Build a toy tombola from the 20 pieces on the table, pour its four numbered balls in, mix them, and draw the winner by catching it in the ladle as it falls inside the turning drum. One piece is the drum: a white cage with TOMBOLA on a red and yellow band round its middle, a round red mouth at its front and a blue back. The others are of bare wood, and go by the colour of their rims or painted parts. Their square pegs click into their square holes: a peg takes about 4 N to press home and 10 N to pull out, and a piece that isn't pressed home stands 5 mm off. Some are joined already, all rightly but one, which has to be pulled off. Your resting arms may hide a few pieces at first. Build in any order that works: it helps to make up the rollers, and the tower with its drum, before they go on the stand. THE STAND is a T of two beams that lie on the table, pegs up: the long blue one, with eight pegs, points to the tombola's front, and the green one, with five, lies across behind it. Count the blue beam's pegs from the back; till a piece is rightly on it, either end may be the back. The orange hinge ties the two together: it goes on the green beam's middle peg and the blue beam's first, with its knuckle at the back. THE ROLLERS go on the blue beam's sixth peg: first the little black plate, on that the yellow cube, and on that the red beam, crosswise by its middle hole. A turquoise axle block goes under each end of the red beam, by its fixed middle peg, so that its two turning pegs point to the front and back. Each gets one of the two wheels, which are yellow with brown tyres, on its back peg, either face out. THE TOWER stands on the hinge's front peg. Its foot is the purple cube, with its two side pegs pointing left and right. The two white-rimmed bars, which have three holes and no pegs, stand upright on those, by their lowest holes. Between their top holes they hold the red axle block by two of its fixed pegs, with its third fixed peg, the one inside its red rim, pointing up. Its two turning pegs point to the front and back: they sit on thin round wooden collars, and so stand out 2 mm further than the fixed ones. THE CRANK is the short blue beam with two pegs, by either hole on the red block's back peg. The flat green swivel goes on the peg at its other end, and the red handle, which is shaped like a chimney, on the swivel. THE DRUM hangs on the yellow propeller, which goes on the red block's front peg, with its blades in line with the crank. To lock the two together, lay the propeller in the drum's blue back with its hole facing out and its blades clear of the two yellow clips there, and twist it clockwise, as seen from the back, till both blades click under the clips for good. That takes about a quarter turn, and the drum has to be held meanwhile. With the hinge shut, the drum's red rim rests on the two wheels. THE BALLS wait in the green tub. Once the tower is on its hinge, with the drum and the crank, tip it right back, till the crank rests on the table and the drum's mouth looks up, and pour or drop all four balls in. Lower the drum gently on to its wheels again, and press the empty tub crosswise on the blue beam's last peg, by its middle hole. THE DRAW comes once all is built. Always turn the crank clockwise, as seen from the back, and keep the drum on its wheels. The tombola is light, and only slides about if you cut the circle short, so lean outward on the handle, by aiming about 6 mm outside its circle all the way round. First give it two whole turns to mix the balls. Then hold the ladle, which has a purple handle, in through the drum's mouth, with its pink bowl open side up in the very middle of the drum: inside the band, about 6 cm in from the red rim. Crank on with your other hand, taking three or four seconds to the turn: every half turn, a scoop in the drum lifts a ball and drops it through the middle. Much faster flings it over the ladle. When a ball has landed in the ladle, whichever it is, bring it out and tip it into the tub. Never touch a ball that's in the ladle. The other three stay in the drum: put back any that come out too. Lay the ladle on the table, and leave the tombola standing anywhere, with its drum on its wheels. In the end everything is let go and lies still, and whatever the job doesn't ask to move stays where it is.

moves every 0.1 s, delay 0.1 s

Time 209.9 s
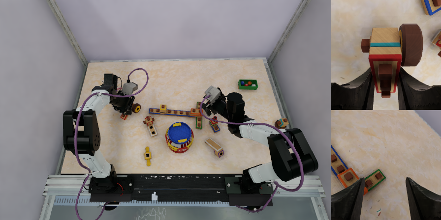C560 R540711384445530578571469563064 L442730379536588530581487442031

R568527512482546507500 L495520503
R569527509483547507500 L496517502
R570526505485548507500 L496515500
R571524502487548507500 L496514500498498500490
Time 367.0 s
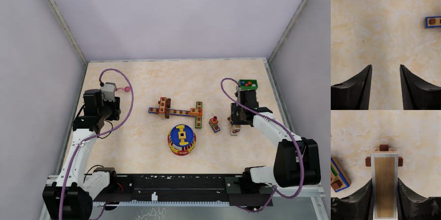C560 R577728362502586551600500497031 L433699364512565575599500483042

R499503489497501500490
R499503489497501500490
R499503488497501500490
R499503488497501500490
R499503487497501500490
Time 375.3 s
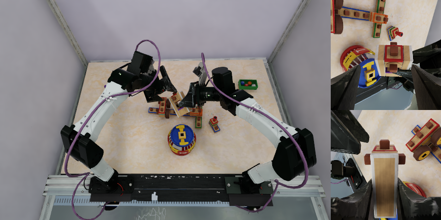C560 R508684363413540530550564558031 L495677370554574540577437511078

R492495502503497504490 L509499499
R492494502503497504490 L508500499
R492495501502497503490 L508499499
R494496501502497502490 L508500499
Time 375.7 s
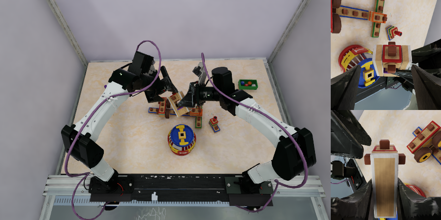C560 R506683363412538529548564560031 L496677370555574540577437511078

R497497500 L508500499
R499496501 L507500500
R500495501 L504499501
R500496501 L502497502
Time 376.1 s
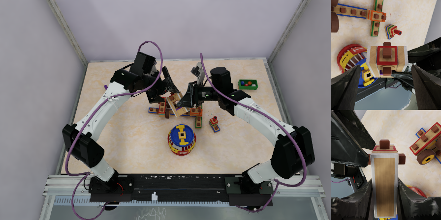C560 R505683363411537528546565561031 L497678369555574538577437511078

R500496501 L501495501
R501496501 L501495501
R500496501 L500497500
R500496501
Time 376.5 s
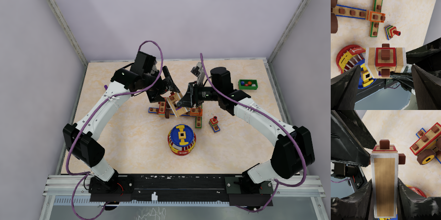C560 R505683363411537528546565561031 L498678370555574539577437511078

R500497501
hold
hold
hold
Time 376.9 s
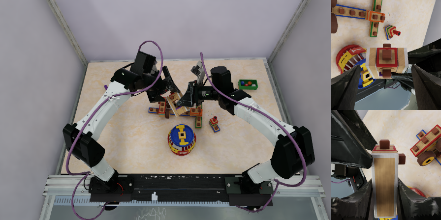C560 R505682363411536528546564562031 L498677370556574539576436511078

hold
L503501502501500500500
L505503504502499500500
L510507505
L513512506502499500500
L514520505
L514526505
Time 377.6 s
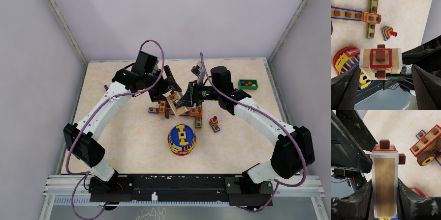C560 R505682363411537528546564562031 L500677370557572540576435509078

L513526503499499501500
L509523501498499502500
L504517501
L502514500
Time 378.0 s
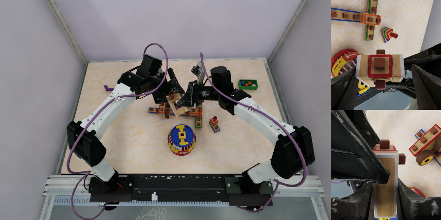C560 R506683364412537528546564561031 L503681371557572540576435509078

L501514500498500502492
L501514500498500502492
L501514499498500502494
L503511499
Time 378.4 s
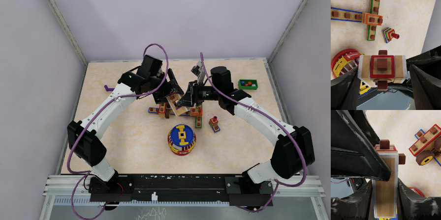C560 R506683364412537528547564561031 L503682371556573540576436510072

L503510499
L501508499
L499505499499500501478
L498503498499500501478
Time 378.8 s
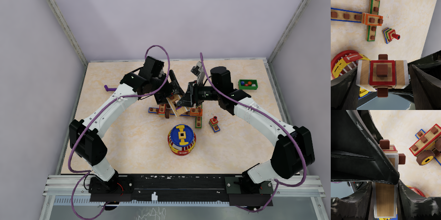C560 R505683363412537528546564561031 L504684371556573539577436510069

L499500498500500500484
L499499498500500500487
L499499498500500500487
L499499498500500500487
L499499498
L499499498
L499499499
L499498499
L499498499
L499498499
hold
L499498499
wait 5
R500499500500500500514 L500500499
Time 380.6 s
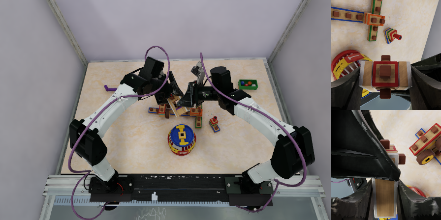C560 R505683363412537528546564561031 L504685371555574539577437511063

R500500500500500500514 L500501500
R500501500500500500513
R502505499
R506507497496501497500
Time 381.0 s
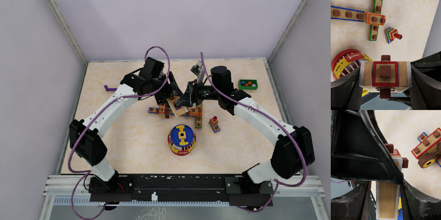C560 R505681363410535527544563564044 L504685370555574539577437511063

R509508496495500496500
R518506493494499495500 L500500501
R526503488492498494500 L499501501501501501490
R541492484491497494500 L495504499503504505490
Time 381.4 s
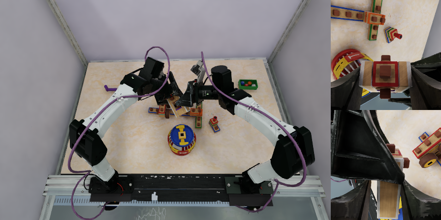C560 R506680363410534526543564564044 L504685370555574538577437511063

R552483480490497494500 L491506497505508508490
R555467482491498495500 L482512490510516516490
R552459483492498495500 L474516485513523523490
R544472487495498496500 L466518480517530529490
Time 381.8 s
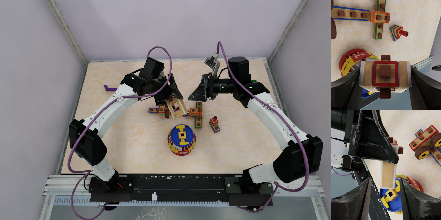C560 R519668363410534527543564564044 L502687369553576537582442501063

R539491491496499497500 L460517478518534532490
R529514493492501496500 L457516478518537533490
R521521495490503496500 L455515479517538533490
R511519494491502497500 L454514480515539533490
